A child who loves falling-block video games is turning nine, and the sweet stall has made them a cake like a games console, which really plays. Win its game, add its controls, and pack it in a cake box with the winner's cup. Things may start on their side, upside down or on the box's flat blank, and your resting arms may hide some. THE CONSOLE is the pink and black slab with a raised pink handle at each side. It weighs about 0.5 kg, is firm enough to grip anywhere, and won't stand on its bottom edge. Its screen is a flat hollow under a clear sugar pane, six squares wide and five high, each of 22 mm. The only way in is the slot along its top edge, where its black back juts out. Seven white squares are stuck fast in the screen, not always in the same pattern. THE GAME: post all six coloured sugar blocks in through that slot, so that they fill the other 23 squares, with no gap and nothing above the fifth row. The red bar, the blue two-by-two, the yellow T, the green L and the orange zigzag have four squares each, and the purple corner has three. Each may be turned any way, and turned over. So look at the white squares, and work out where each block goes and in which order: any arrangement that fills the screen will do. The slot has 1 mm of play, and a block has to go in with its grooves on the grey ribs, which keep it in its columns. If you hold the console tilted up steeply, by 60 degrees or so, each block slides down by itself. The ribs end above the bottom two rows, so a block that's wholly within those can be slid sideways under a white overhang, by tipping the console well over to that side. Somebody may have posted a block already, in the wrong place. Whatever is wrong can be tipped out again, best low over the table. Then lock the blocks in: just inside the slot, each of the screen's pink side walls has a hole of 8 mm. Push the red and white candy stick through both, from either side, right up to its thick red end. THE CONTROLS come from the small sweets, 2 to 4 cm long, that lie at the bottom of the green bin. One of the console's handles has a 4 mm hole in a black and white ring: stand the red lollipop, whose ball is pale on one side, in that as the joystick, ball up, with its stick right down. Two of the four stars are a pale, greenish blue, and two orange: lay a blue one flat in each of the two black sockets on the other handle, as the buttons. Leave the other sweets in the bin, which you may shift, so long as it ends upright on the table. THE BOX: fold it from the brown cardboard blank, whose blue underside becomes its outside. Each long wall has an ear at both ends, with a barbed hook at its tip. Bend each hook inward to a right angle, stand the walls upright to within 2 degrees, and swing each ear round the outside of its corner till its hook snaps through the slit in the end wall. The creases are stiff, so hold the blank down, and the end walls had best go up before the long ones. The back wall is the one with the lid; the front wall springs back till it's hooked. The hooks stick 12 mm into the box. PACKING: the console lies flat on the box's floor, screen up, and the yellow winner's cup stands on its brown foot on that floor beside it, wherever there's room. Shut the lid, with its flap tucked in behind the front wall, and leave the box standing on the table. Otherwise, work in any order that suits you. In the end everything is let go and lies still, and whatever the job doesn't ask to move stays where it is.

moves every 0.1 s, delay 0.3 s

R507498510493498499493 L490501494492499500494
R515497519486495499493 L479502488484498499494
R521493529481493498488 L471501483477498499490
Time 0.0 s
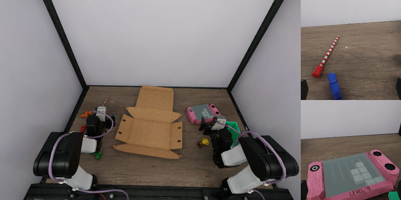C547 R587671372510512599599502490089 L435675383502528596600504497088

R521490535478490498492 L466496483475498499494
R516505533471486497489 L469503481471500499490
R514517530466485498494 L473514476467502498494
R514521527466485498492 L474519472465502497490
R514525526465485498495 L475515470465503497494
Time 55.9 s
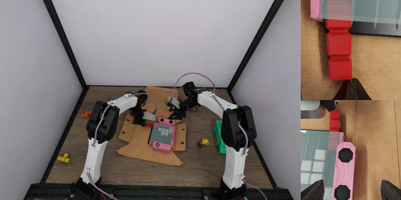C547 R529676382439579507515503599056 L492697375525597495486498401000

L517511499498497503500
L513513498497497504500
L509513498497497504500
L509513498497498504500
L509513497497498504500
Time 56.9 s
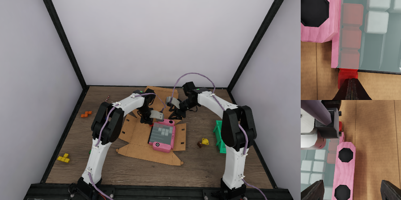C547 R529676382439579507515503599056 L502694376527596498486502401000

L501514499497498504500
L501514498497498504500
L501514499497498504500
L501514499497498504500
L501514499497498504500
L501514499498498504500
L501514499498498504500
L501513498498499504500
L501513498498499503500
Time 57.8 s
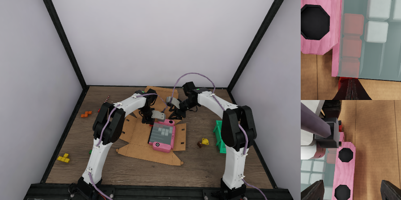C547 R529676382439579507515503599056 L504694375527596498487501401000

L501513498498499503500
L501513498498499503500
L501513498498499503500
L501514498498500503500
L501513498498500503500
L501513498498500503500
L491512500498499503500
L481511502498499503500
L473510503498499503500
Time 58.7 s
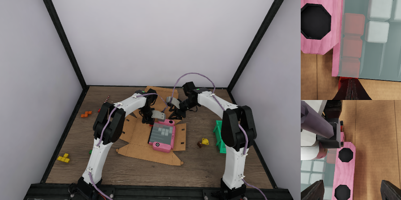C547 R529676382439579507515503599056 L504694376526596497487501401000

L466508502498500503500
L459507502498500503500
L454506502499500505500
L455504502500500505500
L461498501501501503500
L467490501502503502500
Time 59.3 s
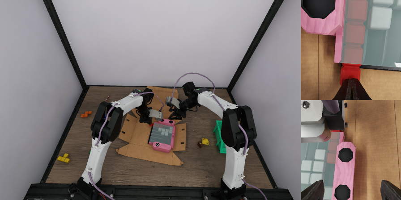C547 R529676382439579507515503599056 L499695377528596496488500401000

L469485502503503501500
L477484501503503500500
L484486498502503500500
L491489495501503501500
L495491494
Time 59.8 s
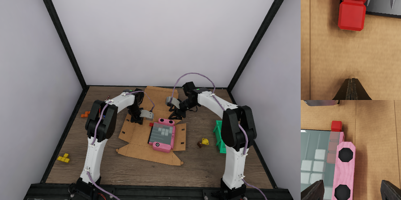C547 R529676382439579507515503599056 L486697379525597495490498401000

L500496494
L504501493
L509504493
L511506494
L516503495
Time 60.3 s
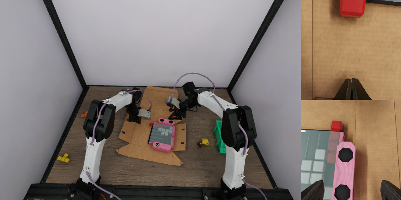C547 R529676382439579507515503599056 L484696379525597496489498401000

L517502497
L517502497
L517502498
L517502499
L518502501
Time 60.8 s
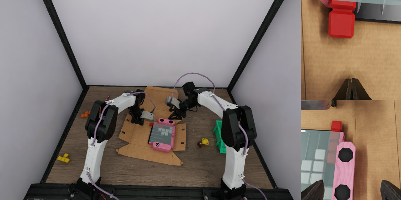C547 R529676382439579507515503599056 L489697377524597495486498401000

L519501503
L520500504
L518499504
L516500503
L513500503
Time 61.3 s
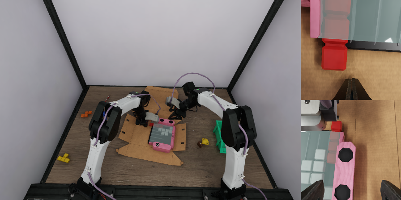C547 R529676382439579507515503599056 L495698374524597494486497401000

L509501503
L508501503
L508501502
L510500502
L511500502
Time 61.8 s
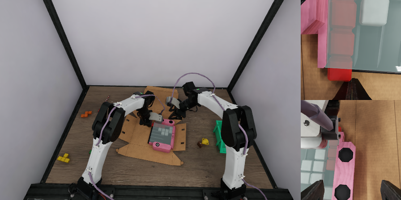C547 R529676382439579507515503599056 L500698374524597495487498401000

L508500502
L504500502
L502501501
L502501501
L502501501
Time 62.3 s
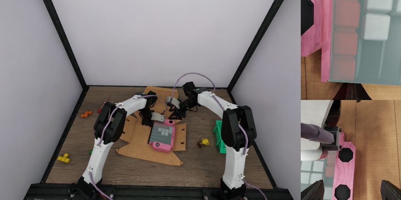C547 R529676382439579507515503599056 L503698374524597495487499401000

L502501501
L502501501
L502501501
L502501501
L502501501
L502501501
hold
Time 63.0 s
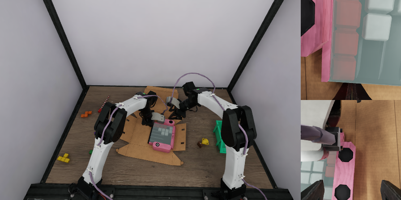C547 R529676382439579507515503599056 L503698374523597496488498401000

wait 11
L495488503
L488475506501501499500
L475460506501500499505
L461447504500499499505
L450451497498491500507
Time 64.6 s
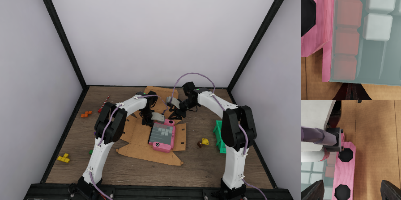C547 R529676382439579507515503599056 L503697375523597496488499401000

L446454490498483500507
L451462484499478499507
L456474477498474500505
L459483479498471500506
L460487486500469500500
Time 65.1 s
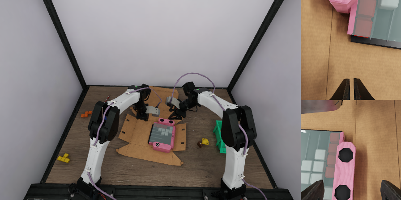C547 R529676382439579507515503599056 L493687379524597500497501400004

L459487490501468501505
L458485492502467501500
L458485491502467501506
L458486490502467501500
L458487489502467501506
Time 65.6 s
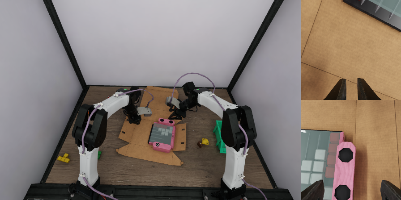C547 R529676382439579507515503599056 L482685372523597504528497404011

L458488489502467501500
L457489488502467501505
L457490487502467502500
L457490487501467502506
L457491487501467502500
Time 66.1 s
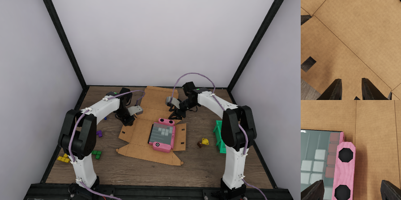C547 R529676382439579507515503599056 L470683369520597512560498420020

L457492486501467502506
L456493485501467502500
L457492484501467502505
L457492484501467502500
L457493484501467502506
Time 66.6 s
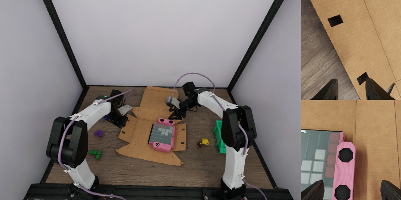C547 R529676382439579507515503599056 L459681366513597518584499446028

L457494483501467502500
L457494482500467502506
L458494481500467502500
L458495481500467503505
L458496478499467503500
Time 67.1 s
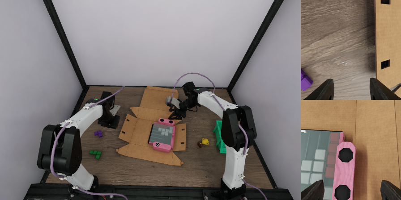C547 R529676382439579507515503599056 L448680363506597522598499479036

L459498477499468503506
L461498477498470503500
L466499477498475503500
L474503479498482503500
L480507479497487503500
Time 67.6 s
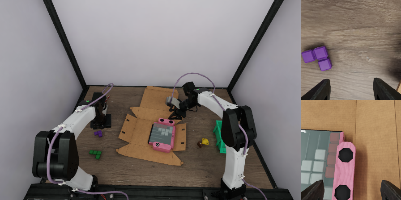C547 R529676382439579507515503599056 L436679361498597524599499515044

L484509481497491503500
L485508485499492503500
L485508488500493503500
L485509488500494503500
L485507489500494503500
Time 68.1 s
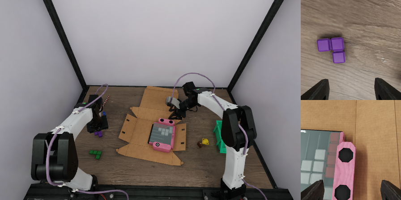C547 R529676382439579507515503599056 L432681358494597521595499531045

L486504490500495503500
L487501491500495503500
L487501490499496503500
L488501489499496503500
L488501489499497504500
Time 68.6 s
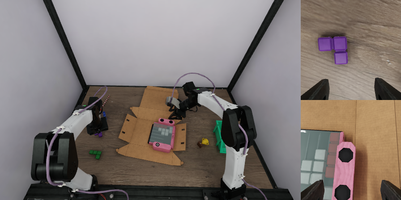C547 R529676382439579507515503599056 L431683358493597522594499534045

L488501489499497504500
L488501489499497504500
L488501488498497503500
L489501488498497503500
L490500489499497503500
L492499491499498502500
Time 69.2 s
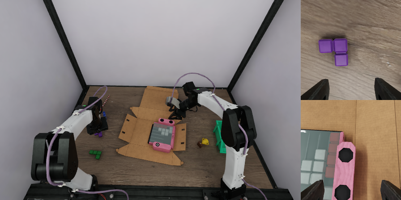C547 R529676382439579507515503599056 L430683358493597522594499535045

L492499491499498502500
L493498492
L493498492
L492498492
L493498492
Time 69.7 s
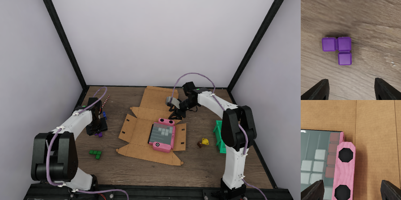C547 R529676382439579507515503599056 L429684357492597521593500536045

L493498492
L493498492
L493498492
L493498492
L493498492
L495498494
L497499495
L499501495
L500502495
L500501495
L499511497
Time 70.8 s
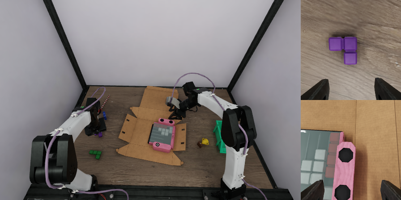C547 R529676382439579507515503599056 L428683356490597522593501537045

L498521500
L498528502
L497529506
L497526509
L497521510
L498515509
L499513508
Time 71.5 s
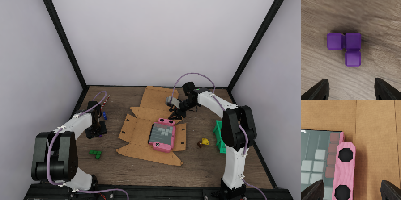C547 R529676382439579507515503599056 L427690355490598520593502538045

L499513506
L499514505
L499516504
L498515504
L499512503
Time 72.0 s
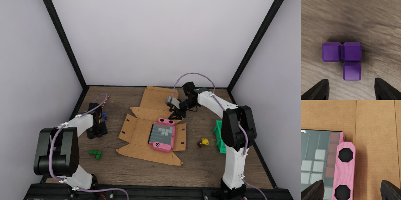C547 R529676382439579507515503599056 L427694357490597521592501538045

L499509502
L500507501
L500506501
L500506500
L500506500
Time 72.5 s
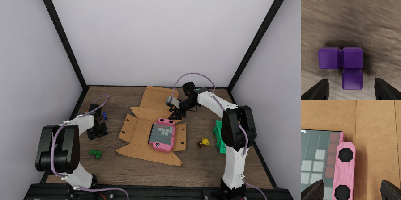C547 R529676382439579507515503599056 L426697358490597521592501538045

L500506500
L500506500
L500506500
L500506500
L500504500
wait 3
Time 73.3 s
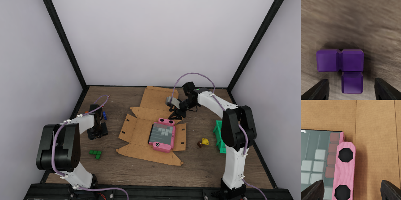C547 R529676382439579507515503599056 L426698358490597521592502538045

L500501499499501500495
L501501499499500500495
L500500499500500500490
L501500500500500500490
L501500500500500500490
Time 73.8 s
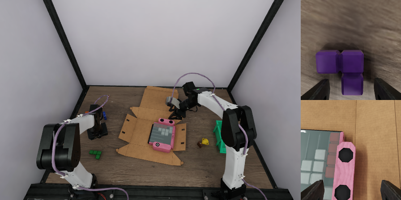C547 R529676382439579507515503599056 L426698358490597521593502538042

L501499500500500500490
L500499500500500500490
L501499500500500500490
L501499500500500500490
L501499500500500500490
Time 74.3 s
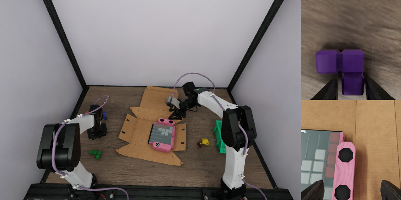C547 R529676382439579507515503599056 L426699358490597520593502538025

L500499500500500500490
L501499500500500500495
L500499500500500500495
L502485500500501500495
L504470501500502500505
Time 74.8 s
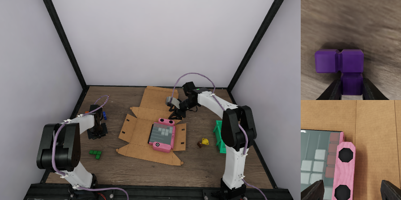C547 R529676382439579507515503599056 L426699358490597520593502538020

L515457501500509500500
L525445503501516500500
L534449503502523500500
L541461499500527499500
L541474495498529499500
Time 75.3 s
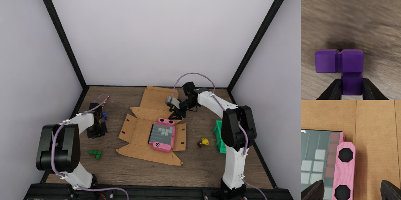C547 R529676382439579507515503599056 L427694358490598519594503535020

L541479495498530499500
L540479497499530498500
L540478500501530498500
L538479501501530498500
L536481501501530497500
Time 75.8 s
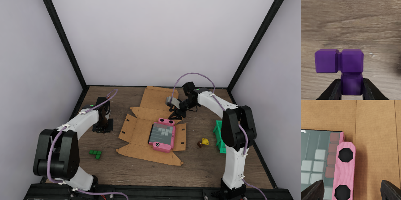C547 R529676382439579507515503599056 L440685358495598521600504504020

L534483500501531497500
L533487500500531497500
L532491499500531498500
L532493500499532498500
L530495499499532498500
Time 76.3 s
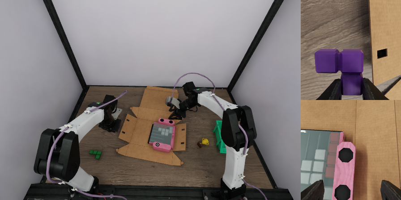C547 R529676382439579507515503599056 L451681358504598522595503470020

L529495500500532497500
L529496499500532497500
L529496499500532497500
L530495500500532496500
L530495500500533496500
